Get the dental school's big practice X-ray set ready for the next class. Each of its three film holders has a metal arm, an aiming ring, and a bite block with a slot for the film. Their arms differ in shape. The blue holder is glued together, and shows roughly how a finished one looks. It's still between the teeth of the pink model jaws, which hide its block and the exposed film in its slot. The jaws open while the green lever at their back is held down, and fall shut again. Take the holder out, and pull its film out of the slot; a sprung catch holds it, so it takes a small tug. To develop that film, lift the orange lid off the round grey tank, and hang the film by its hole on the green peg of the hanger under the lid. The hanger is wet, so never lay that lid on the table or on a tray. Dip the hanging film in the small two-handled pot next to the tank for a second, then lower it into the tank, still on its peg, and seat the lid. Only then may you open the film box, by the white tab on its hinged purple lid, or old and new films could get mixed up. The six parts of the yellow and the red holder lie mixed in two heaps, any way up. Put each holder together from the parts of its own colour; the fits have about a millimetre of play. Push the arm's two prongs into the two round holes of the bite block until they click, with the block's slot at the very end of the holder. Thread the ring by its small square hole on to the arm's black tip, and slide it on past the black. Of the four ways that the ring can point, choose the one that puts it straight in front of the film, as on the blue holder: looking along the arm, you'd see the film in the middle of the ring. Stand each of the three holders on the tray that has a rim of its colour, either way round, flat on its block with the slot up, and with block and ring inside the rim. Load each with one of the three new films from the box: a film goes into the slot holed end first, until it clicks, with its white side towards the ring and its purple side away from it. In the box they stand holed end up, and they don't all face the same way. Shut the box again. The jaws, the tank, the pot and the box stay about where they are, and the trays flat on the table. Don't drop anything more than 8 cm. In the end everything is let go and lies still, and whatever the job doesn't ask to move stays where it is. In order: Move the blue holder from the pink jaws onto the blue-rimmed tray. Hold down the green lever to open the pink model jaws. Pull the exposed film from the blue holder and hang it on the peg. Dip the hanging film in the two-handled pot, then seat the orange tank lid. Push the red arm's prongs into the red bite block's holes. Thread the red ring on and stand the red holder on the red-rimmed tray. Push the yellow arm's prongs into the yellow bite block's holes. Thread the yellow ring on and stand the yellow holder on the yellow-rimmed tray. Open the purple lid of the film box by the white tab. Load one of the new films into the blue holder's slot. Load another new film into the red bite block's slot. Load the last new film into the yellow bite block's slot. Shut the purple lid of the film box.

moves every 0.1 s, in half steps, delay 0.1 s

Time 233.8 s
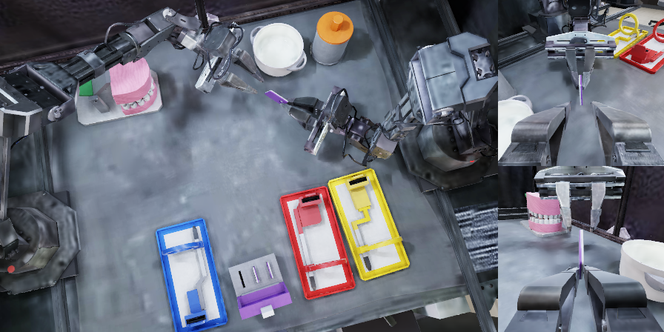C576 R518705335412510547454507412003 L505700342582541460546494589022

hold
hold
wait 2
L508506498
L515510495
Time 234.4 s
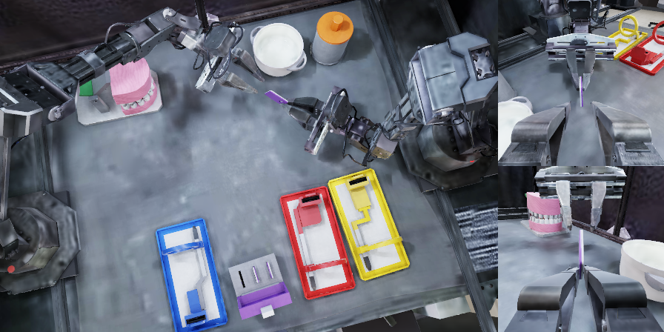C576 R518705335412510547454507412003 L506700342582540460546494589022

L520510491
L521510488502500499500
L524510485
L522510485
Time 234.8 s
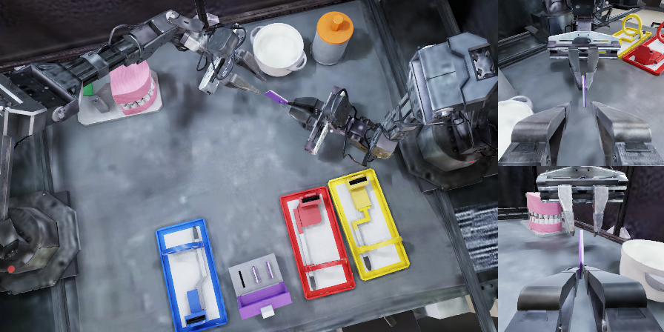C576 R518705335412510547454507412002 L508701342583540461545494589022

L516506488
L516506488503500501500
L516506488
L515504489
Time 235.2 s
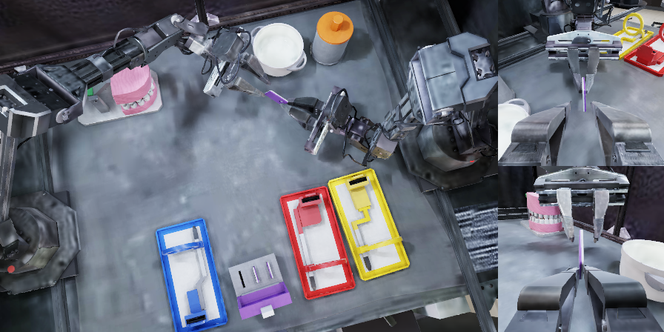C576 R518705335412510547454507412002 L510702341583540462544493590022

L510504489
L507504490
L506502493
L505502491
L505502491
L504500494
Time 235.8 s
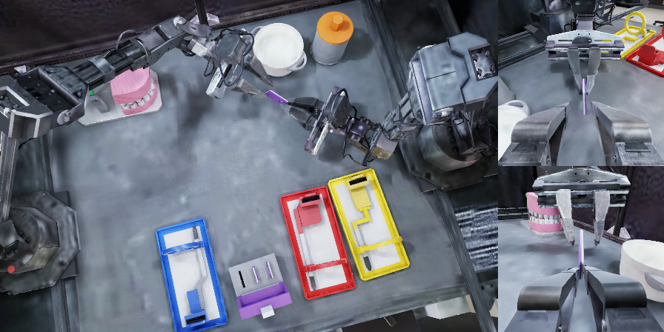C576 R518705335412510547454507412002 L511703340583540462544493589022

L504500494500500500478
L501500497500500500478
L500500500500500500490
hold
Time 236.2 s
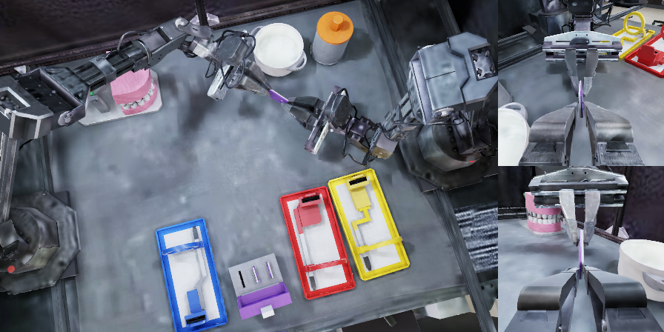C576 R518705335413510547453507412002 L511703340583540462545493589003

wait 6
R497500499500500500515
R499500498500500500515
R499500498500500500512
hold
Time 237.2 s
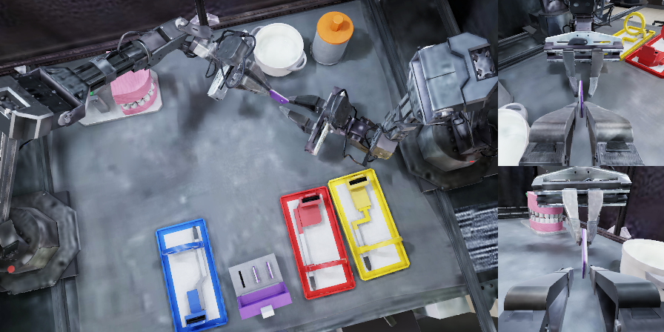C576 R518705334412510546454507411016 L511703340583540462545493589003

R500500504
R500500504
R500498504
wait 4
R511498495
R524496489
R536496481 L493488485500498504498
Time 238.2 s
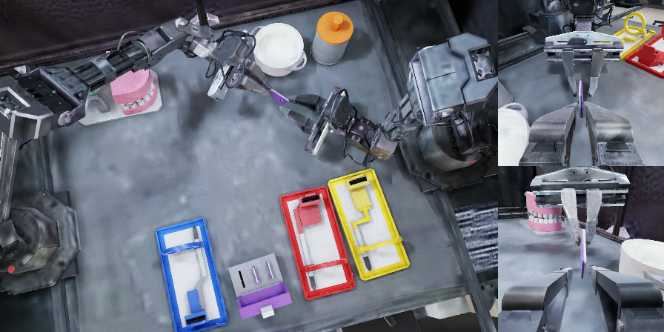C576 R519705334413510548453507412017 L511703340583540462545493589003

R540496477 L488474470501494511498
R528496485 L484464446500490515498
R516498492 L483460429502488519498
R508498498 L480470423501488522498
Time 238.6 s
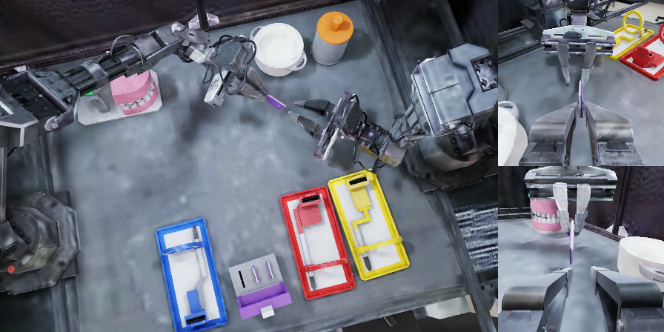C576 R523704331412510547454507412017 L509700332581547466541497591003

R506498499 L476476423501488522498
R506500499 L473482422501486522498
R506500499 L471486423501486522498
R504498498 L473486422503486521498
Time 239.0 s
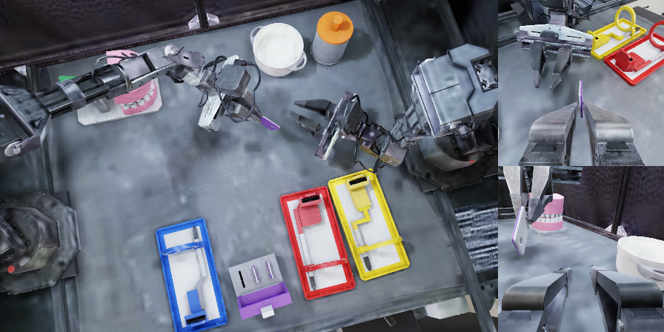C576 R524704332412510547453507412017 L505697319576558472534502594003

L472490420504488522498
L470492421502488523498
L472494420501488522498
L470496421503488521498
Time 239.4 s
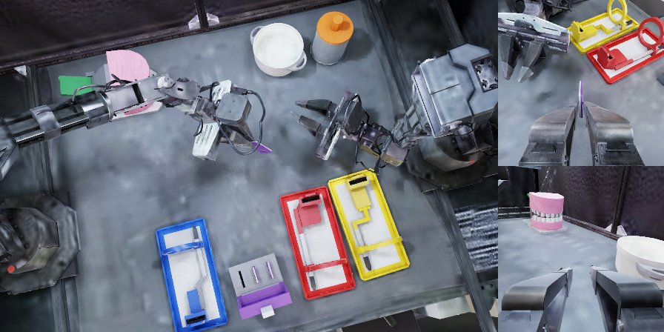C576 R524704332412510547453507412017 L500695305570568477526506596003

L472498429503488521498
L474498428503490521498
L473500427503490521498
L478500446503492516498
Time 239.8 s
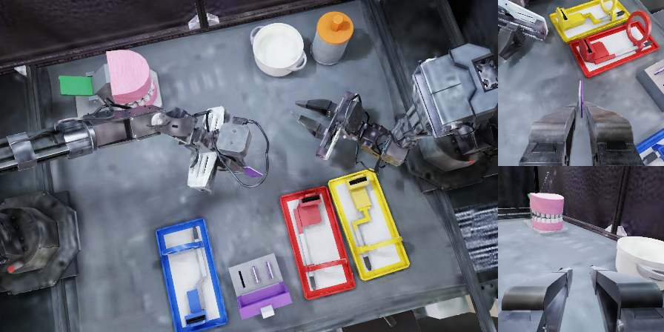C576 R524704332412510547453507412017 L496694291562576483517508598003

L477502445503492516498
L474504439504490518498
L480506452504492514498
L481504445505494515498
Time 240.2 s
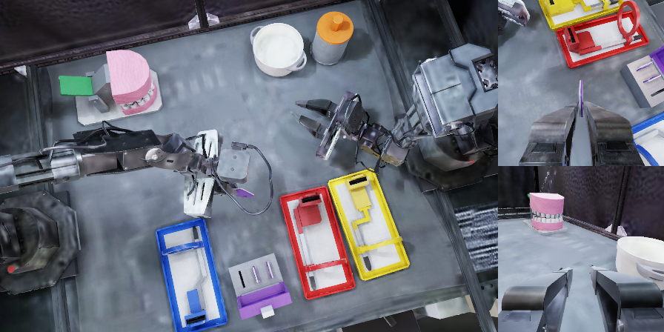C576 R524704332412510547454507412017 L492693280556582486512509599003

L477504440502490519498
L479504455503494516498
L479506444503496516498
L475506441504490518498
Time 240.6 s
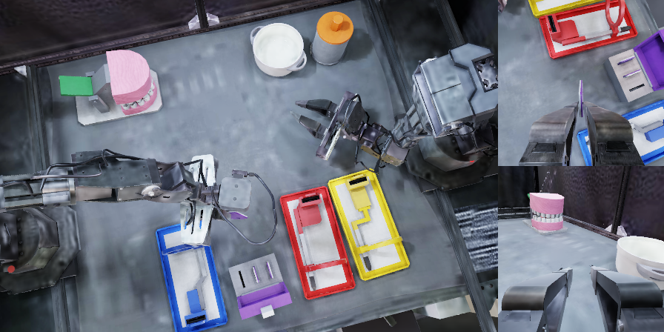C576 R524704332412510547454507412017 L489693271548587489505510599003

L479504446503492516498
L478504438504494518498
L478502438504490518498
L482498438504490518498
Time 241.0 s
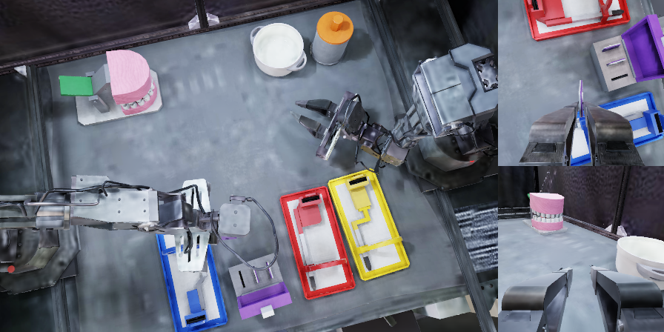C576 R524704332412510547454507412017 L483694260538592492496510599003

L486494432503492516498
L485496430504490518498
L488502440504492518498
L486506436504492518498
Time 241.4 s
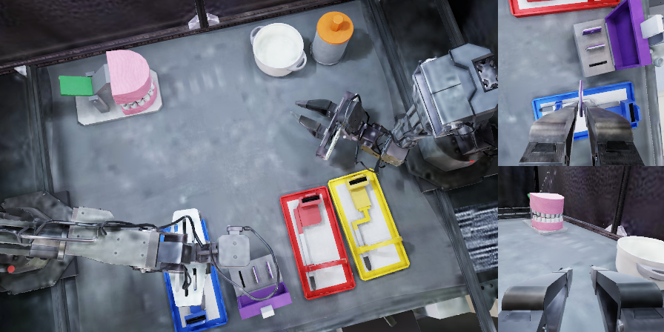C576 R524704332412510547454507412017 L479693247527596494490509599003

L485506434505490520498
L491506447503490516498
L488510441503492516498
L490512445503490516498
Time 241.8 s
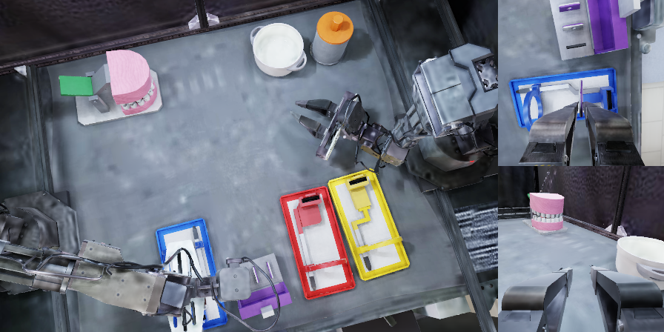C576 R524704332412510547454507412017 L475693236517599496483507598003

L493512455504492514498
L494512459503494512498
L498514466502494510498
L497516470502494510498
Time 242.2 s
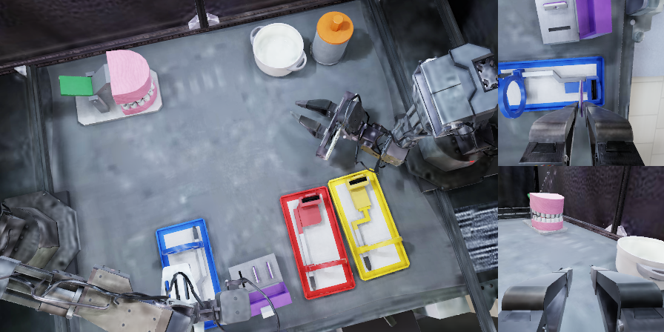C576 R524704332412510547454507412017 L472695228508600498478504597003

L499516474502494510498
L502510486503496505498
L505512491
L506514493503498501498
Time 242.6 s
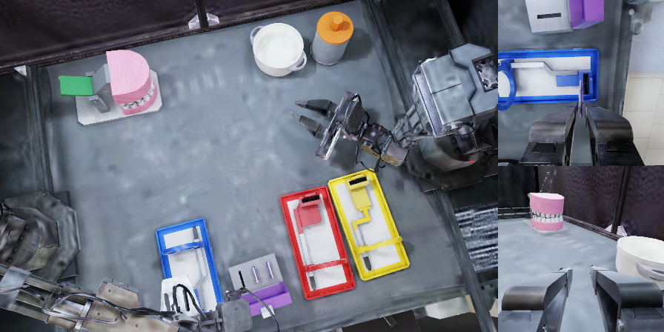C576 R524704332412510547454507412017 L471696224504600498476503597003

L506518493501496502498
L505520491
L505520491501498502498
L506518493
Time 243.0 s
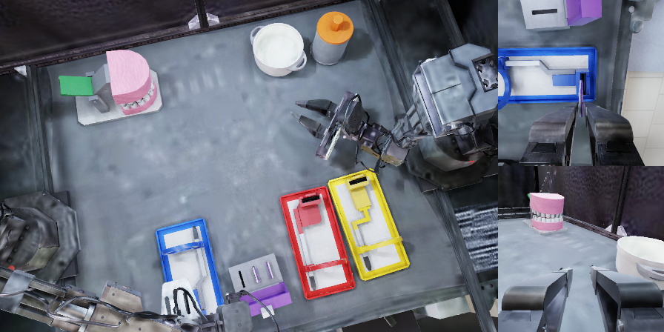C576 R524704332412510547454507412017 L471698222503600498475503597003

L505514497
L504510500
L505508502
L507506501
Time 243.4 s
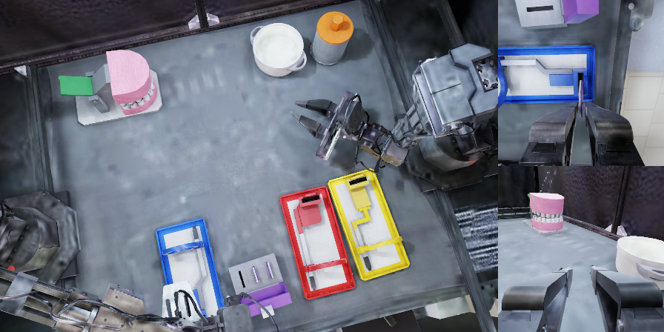C576 R524704332412510547454507412017 L471699222502600498475503597003

L505506502
L505508502
L505506502
L503502503
hold
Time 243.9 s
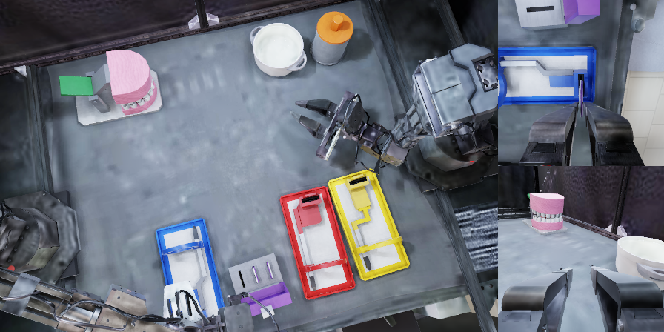C576 R524704332412510547454507412017 L471700222502600498474502597003

hold
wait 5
L502504499500500504498
L502512499500500509498
L502512499499500507498
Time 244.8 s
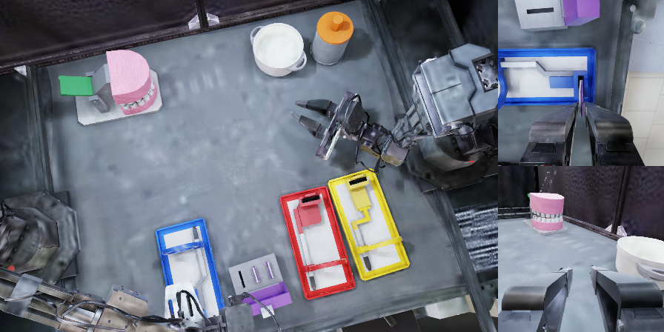C576 R524704332412510547454507412017 L472701222501600499474501597003

L503512501
L502510504
L502510504
L500510504
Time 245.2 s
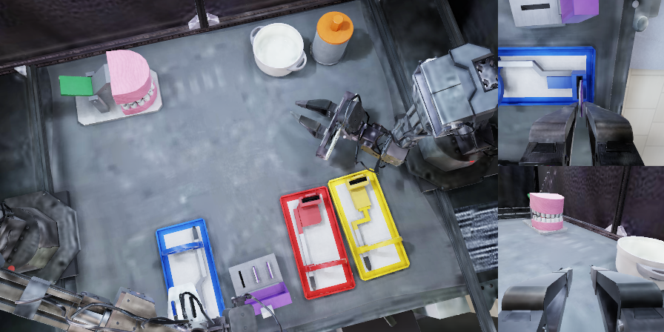C576 R524704332412510547454507412017 L472702221499600499474501597003

L500510504
L498512505
L496516506
L495514504
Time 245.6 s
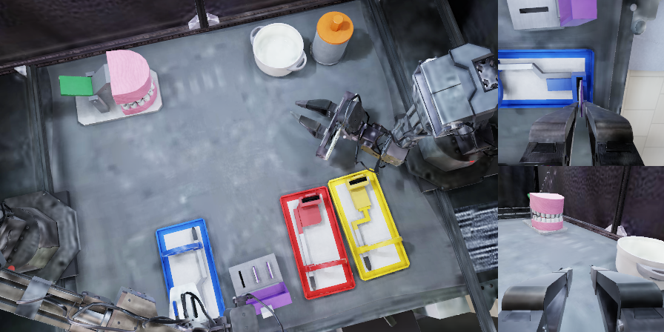C576 R524704332412510547454507412017 L473703221500600498474502597003

L494514505
L492512506
L492512506
L492512506
L492512506
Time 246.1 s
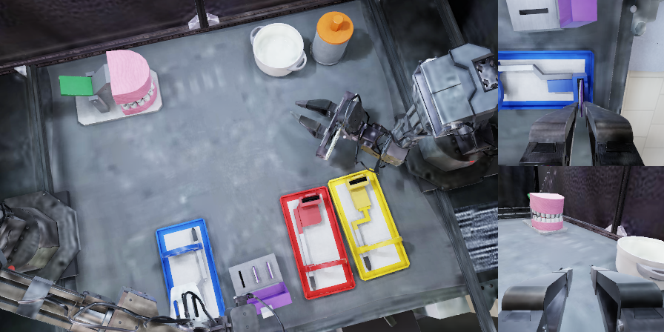C576 R524704332412510547454507412017 L473703221500600498474502597003

L493510503
L495504504
L496502502
hold
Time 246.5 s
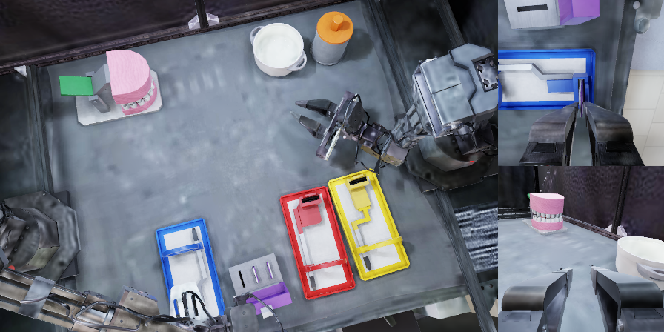C576 R524704332412510547454507412017 L472704221499600498474502597003

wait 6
L499506503
L501514502
L501512502
L501514502
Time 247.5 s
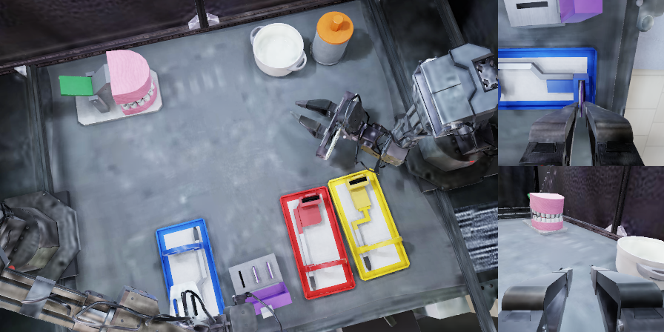C576 R524704332412510547454507412017 L472706222499600498474501597003

L501516502
L503514501
L503508501
L503506501
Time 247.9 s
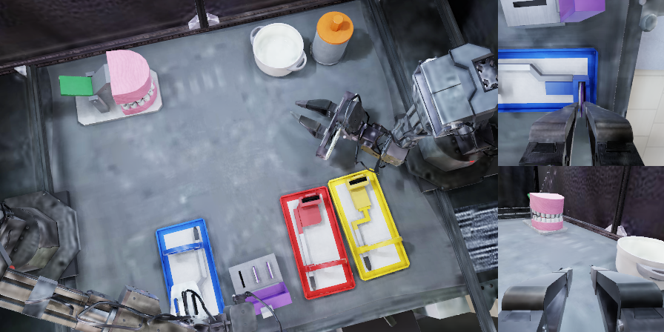C576 R524704332412510547454507412017 L472707222499600498474501597003

L503506501
L503506501
L503506501
L503504501
L503504501
L503502501
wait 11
L503500501500500500514
L502500499500500500509
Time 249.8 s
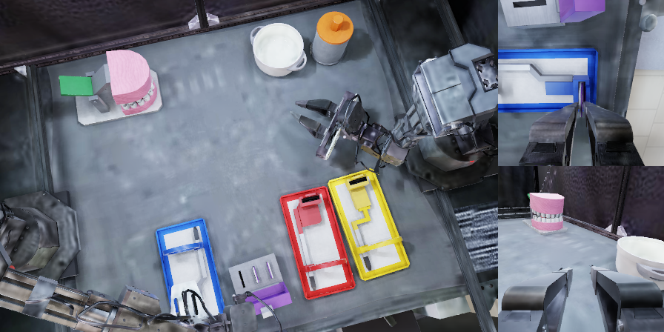C576 R524704332412510547454507412017 L472707222499600498475501597005

L502500499500500500505
L502496499
L501496497
L501496497
L502474499
L502452499
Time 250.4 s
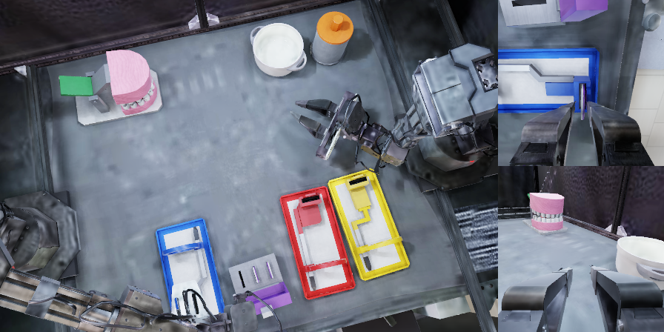C576 R524704332412510547454507412017 L471708222498600499474501597011

L511446504496490500500
L519448507493478499500
L525460515489466501500
L531464519486458502500
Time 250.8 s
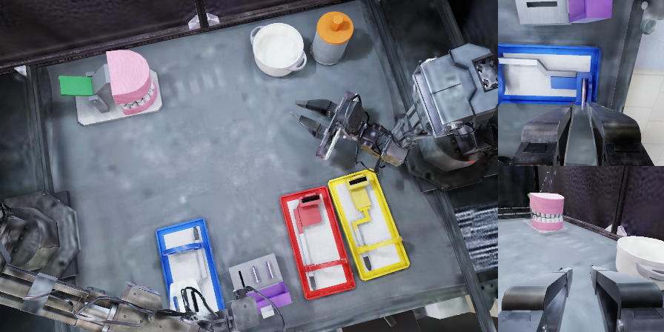C576 R524704332412510547454507412017 L472702223496600497468502595011

L533466520486456502511
L534470522486456504511
L533476520485456505507
L532480521485456505500
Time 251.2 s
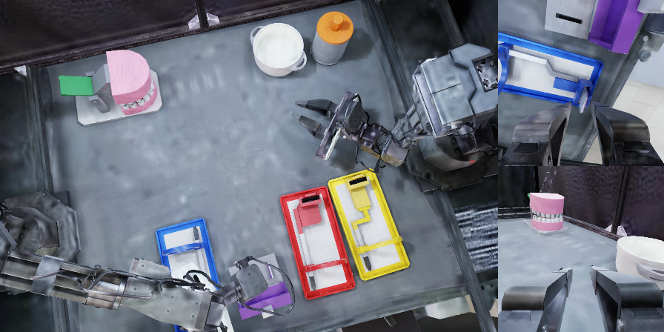C576 R524704332412510547454507412017 L477697227495599487442508581021

L532482523485456507500
L532482521485456507500
L533484520485456507500
L533484520485456505500
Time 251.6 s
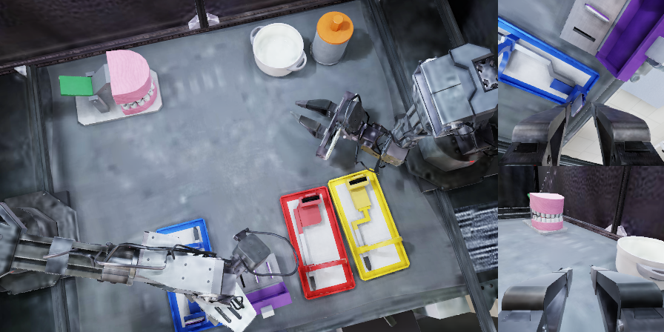C576 R524704332412510547454507412017 L482695231495597477422510561021

L534488522485456505500
L534488522487456506500
L534490522487456506500
L534492522485456505500
